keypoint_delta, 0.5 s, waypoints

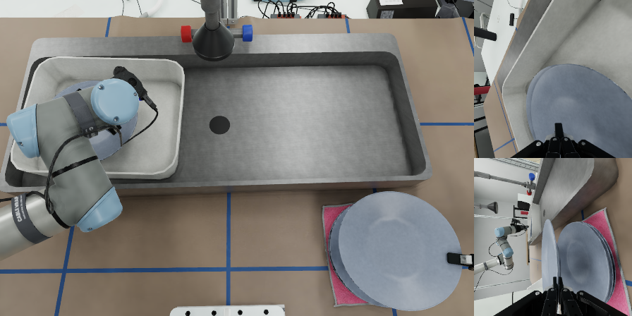R 460 661 29, -91 37 18, 36 93 -8, 4. L -353 691 377, -51 79 35, 62 62 -49, 0. Camera 801, 1 94 35, 100 -2 0

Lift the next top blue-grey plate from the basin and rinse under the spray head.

R500500500502504500498496500 L634534418428417531442414518
